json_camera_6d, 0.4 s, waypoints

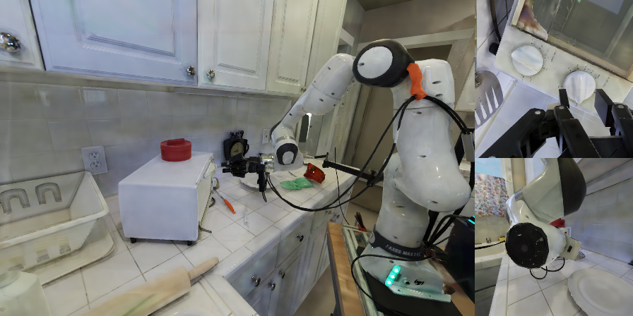R -59 44 859, -99 10 5, -11 -74 -66, 34. Camera 448, 6 -95 -30
{"arm": {"position": [-0.059, 0.044, 0.859], "rotation": [0.033, 0.666, -0.746, -0.107, -0.739, -0.665], "gripper": 0.034}}

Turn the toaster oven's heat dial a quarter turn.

{"arm": {"position": [-0.092, 0.043, 0.861], "rotation": [0.034, 0.666, -0.745, -0.115, -0.738, -0.665], "gripper": 0.034}}
